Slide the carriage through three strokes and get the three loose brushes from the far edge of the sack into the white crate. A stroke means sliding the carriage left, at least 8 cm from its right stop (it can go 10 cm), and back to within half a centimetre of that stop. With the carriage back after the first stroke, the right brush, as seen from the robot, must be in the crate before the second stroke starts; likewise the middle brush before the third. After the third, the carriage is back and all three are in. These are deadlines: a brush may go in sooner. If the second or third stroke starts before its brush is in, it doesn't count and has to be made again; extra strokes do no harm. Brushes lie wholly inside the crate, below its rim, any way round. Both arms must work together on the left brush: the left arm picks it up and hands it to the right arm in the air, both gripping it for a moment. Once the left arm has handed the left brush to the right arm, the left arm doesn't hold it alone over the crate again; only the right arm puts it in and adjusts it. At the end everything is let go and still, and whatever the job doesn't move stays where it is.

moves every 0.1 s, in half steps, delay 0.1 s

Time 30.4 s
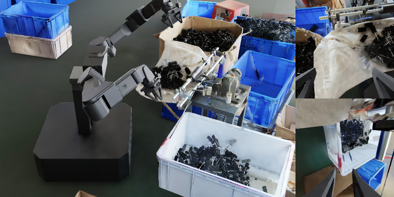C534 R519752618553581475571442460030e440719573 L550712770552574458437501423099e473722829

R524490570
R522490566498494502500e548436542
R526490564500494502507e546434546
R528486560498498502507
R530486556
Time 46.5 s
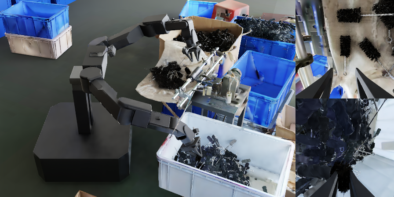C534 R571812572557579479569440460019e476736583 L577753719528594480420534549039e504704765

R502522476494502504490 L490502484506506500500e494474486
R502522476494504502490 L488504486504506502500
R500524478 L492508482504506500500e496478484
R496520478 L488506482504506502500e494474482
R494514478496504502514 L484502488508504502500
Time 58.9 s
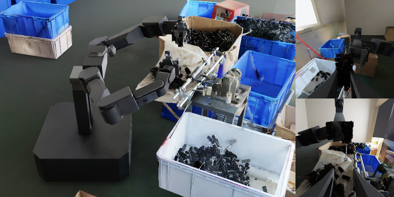C534 R539707644537489592592494462036e455729573 L544692658488505401401510512019e504704759

R506502498 L492512482
L494512482
L496512484
L496510486
L500504494
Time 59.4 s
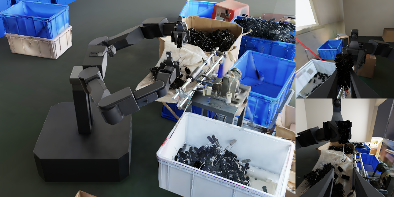C534 R540707644537489592592494462036e455730573 L543694655487506401401509514019e504705759

hold
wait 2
R504496512
R508496524
R512494550
R512494564
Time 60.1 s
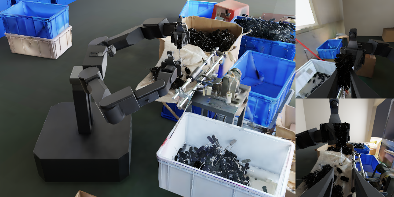C534 R543706647540488591591496459036e458729575 L543694655487506401401509514019e504705758

R502494566498494498500
R496494558498494498500
R498492542
R498494538
R496492534
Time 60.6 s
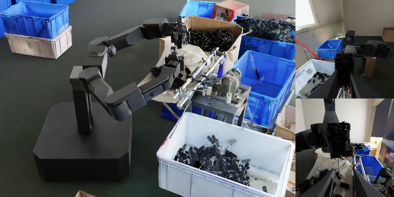C534 R547706657539488591591496460036e464727578 L543694655487506401401509514019e504705758

R494492530
R490492524
R490494522
R492494522e510504504
R492492524e512504506
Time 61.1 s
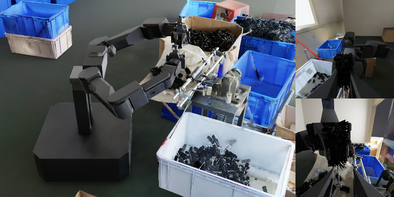C534 R548705661539487591591496460036e467727579 L543694655487506401401509514019e504705758

R494496526
R494502520
R490502514496496500465
R490502508498496500465
R492498508498498498480
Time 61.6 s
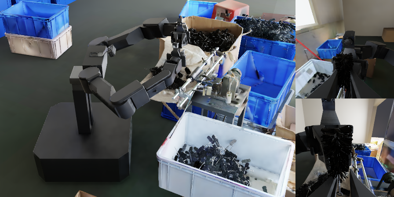C534 R548704664537488592592495462002e468727580 L544694655488506401401509513019e504705758

R498500504 L498496500
R496498504
L498496500
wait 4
L498498500500500500524
L498498500500500500524
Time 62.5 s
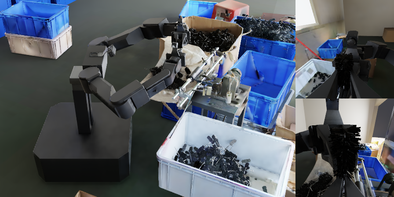C534 R548704664538488592592495461001e468727580 L544694655487506401401509513022e504705758

L498498500500500500520
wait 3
L502496502
L504496514
L506496526
R496500488 L510500552504498494500
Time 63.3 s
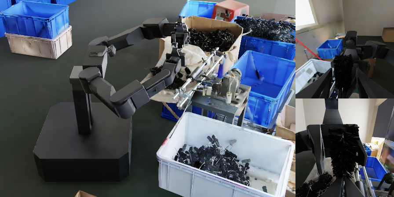C534 R548705665538489592592495461001e468727580 L543694656486507401402509515041e504705760

R492502476 L518506578508494490500
R494500478 L520504560506492492500e500508556
R486506458496504502500 L512510536510490488500e498502540
R474516444490504504500 L496514516514492482500
R476512440492508502500 L494526516518494484500
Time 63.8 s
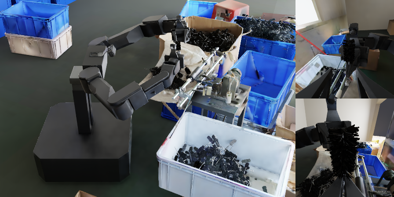C534 R544708659538494592592494462001e463728577 L545698666493517402402519510041e503705770

R472516444484512504500 L504518526516490482525
R460528454472512504500 L510524526520486476525
R466516470482506502500 L502518518516492484513
R470520466480508502500 L500518516516492482500
R468534462468512506500 L506528518522488476500
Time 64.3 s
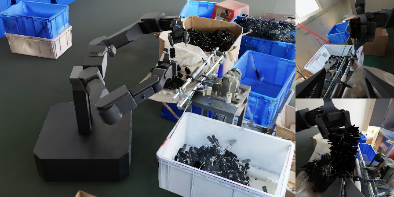C534 R537714647545512588589490456001e450730572 L546704669505531405406534506065e500702775

R456534454464516504500 L502532524524488474500
R456532446466516504500 L504530526524486472500e484486528
R456536452466514504500 L500532524526488474500e486488526
R460536456466514504500 L496530520524490476500
R456536456466514504500 L496524520524488474500
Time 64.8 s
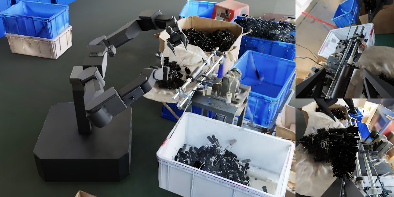C534 R527725635555542572583479449001e438732569 L548713673526547416416555505065e497698779

R458536454466514504500 L498530524526488472500
R456536454468514506500 L500536524526488472500
R458534452466514504500 L500538524524486474500
R460536454466514504500 L500536524524488474500
R464536456466514504500 L498536524526488474500
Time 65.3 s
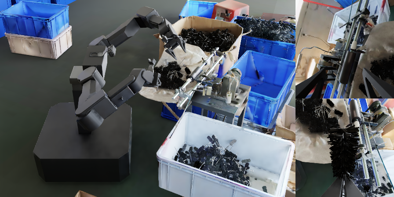C534 R517736622560565547578467447001e428735567 L549722678548554431432573510065e494695780

R470538456466512504500 L506536522526486474500
R474538456466514504500 L504538518526488474500e502498496
R482542456466514504500 L512544512526488476500e510504486
R484544460466512504500 L512552502524490478500
R492550458468514508500 L528566490524492482500
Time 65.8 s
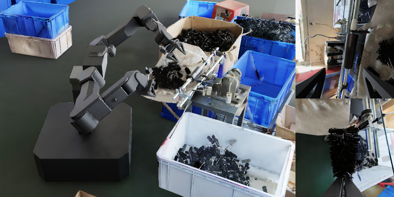C534 R512746610561578515572453450001e422738567 L553728683571551452452586518065e494694778

R496552462468512508500 L534574476520496488500
R498540476480508508500 L530552484512496494500
R500540480482508508500 L526528494506496500500
R506542470478510506500 L530506498
R504548476480508508500 L530506496
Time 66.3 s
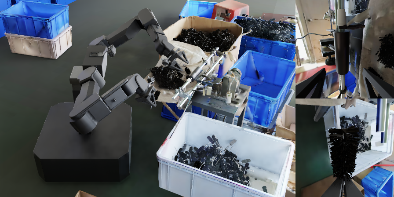C534 R513756602558581491570444455001e422738567 L558738679575550457456586525065e497696772

R504538480484506508500 L520512496
R502530486486504506500 L514510500
R504526486488506504500 L512504502
R502522492490504506500 L510502502
R502520492490502506500 L510502502
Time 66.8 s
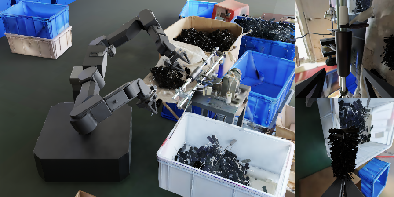C534 R514762597555580478569441458001e423738567 L559739679575551457456586525065e498696770

R504516496492500504500 L508502502
R504516496494502504500 L506502500
R504516494492502504500
R504516496492502504500
R502512500
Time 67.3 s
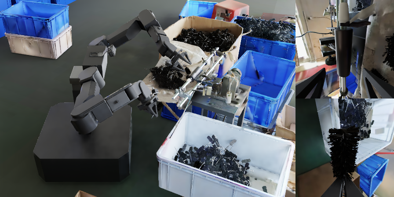C534 R514765595553580472568439459001e424738567 L560740679575551458456586525065e498696770

R500508502
R500506502
R500506502
R502504502
R502506500
hold
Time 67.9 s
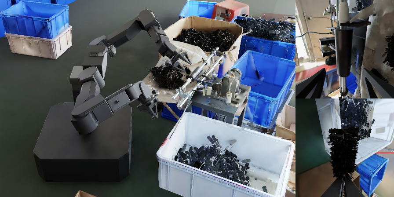C534 R515766595553580471569440460001e425737567 L560740679575551458456586525065e498696770

hold
hold
hold
R508504494
R516508488
R532520476
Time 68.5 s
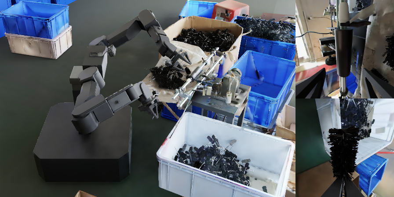C534 R516767595553580471569439461001e426737567 L560740679575551458456586525065e498696770

R548530460
R534524464
R532522464
R544524460
R550536454
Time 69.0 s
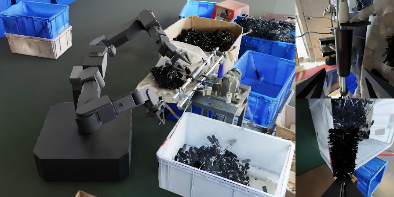C534 R526774589554579471569439462001e432736567 L560740679575551458456586525065e498696770

R550536452
R550534450
R548532450
R548534450
R550536450
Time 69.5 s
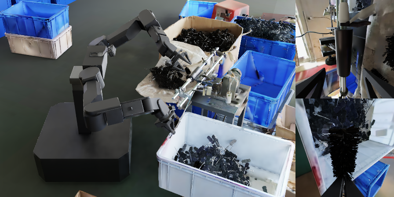C534 R539783580554579472569439462001e441735569 L560740679575551458456586525065e498696770

R546536448
R544538448
R542542448
R540546450
R536548450 L506502496
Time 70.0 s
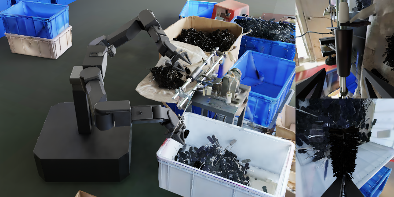C534 R551794572553580472570440462001e452735571 L560740679575551458456586525065e498697769

R534550450e540520510 L512506490
R530552450e538524512 L514510488
R530548454502506498500 L520516484
R532540456 L528516482
R526540460 L528518484
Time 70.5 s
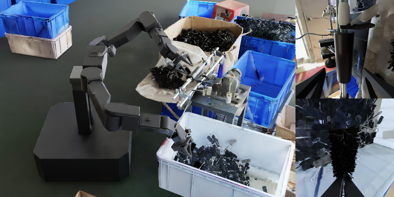C534 R559807564554580472570440462001e462740575 L565743675575551458456586526065e500698766

R514530466500506502500 L520510490
R510524470 L516506492
R512520470 L518504492
R510522474 L516508492
R508518476 L512508494
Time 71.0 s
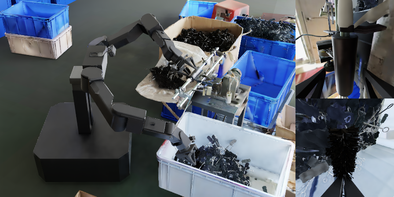C534 R563815560553580472570440461001e469742578 L569745673575551458456586525065e501700762

R508510478 L510504496
R504508480 L508502496
R504506482 L508504496
R504506482 L510506494
R506508484 L512508494
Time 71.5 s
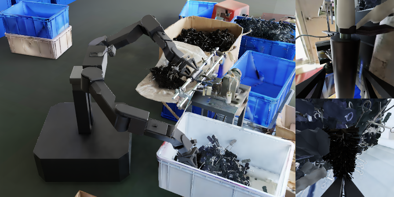C534 R565818558553580472570440461001e472744580 L571747672575551458456586525065e502702760

R506508484 L510506494e508514494
R502502486498502500515 L506502498500498500460e508510500
R498496486498504500515 L500498496496498500460
R498494488500504498511 L498490496496500500460
R498494490 L494496496500502500463
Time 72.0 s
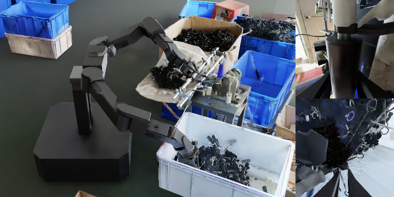C534 R566820557553580471570440461014e474745581 L573748671576550459456586525038e504704758

R496496490 L494496496500502500463
R498496490 L494496496500502500463
R498496492 L496494498
R498496494 L496494498
L496494498
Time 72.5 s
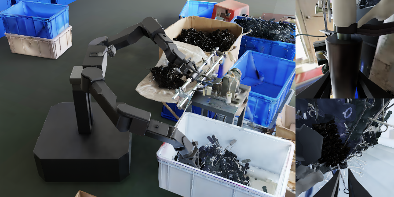C534 R566819557553580471570440461014e474745581 L573748671576550459456586525038e504704758

L496496498
L496494498
L496494498
L496496498
L496496498
L496494498
L496496498
L496496498
L496496498
L496496498
L496496498
R494488504 L506494514
R488478510 L516494532
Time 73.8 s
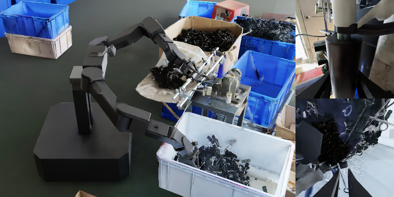C534 R565819556552580470569440461014e472744579 L573748671576550458456586525038e504704760

R480454522 L526496552
R480430536 L536496568
R490426542504494494500 L534494564
R490430548502494494500 L534496560
R484432550502494496500 L534498560
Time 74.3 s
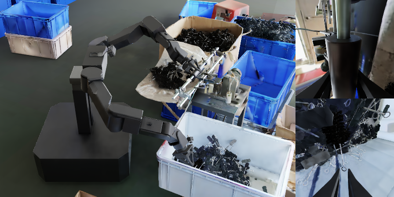C534 R557810558550580467569440459014e463740575 L577748678574551456456586526038e504705765

R482422552504492496500 L536498566e500510542
R492438534502496494500 L530496556500494498490e500508534
R490442538502496494500 L526496548
R474444546 L526498546
R472428550500494494500 L530496556
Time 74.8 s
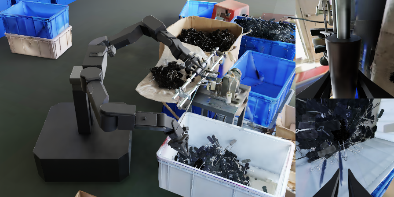C534 R550798566550581469570441459014e454737572 L581748685574550455457586526038e504706769

R484444538500494494500 L528496552502494500490
R480452542502494496500 L524498546502494500490
R466448546 L522498542502494500490
R458436548500494494500 L526498548502494498490
R474452538500494494500 L526498548502492498490
